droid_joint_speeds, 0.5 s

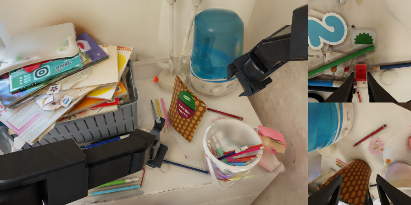R joints 64 172 0 -70 124 -22 23, 584 -247 197, 29 17 -94, -86 -38 -34, 57. L joints 67 -17 -102 80 85 32 -51, 486 27 18, 21 -14 -97, -56 -83 0, 22. Camera 114 82 765, 62 -11 -78, -17 -98 0

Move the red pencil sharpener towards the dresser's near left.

[0.00, 0.00, 0.00, 0.00, 0.00, 0.00, 0.00, 0.42, 0.00, 0.00, 0.00, 0.00, 0.00, 0.00, 0.00, 0.89]
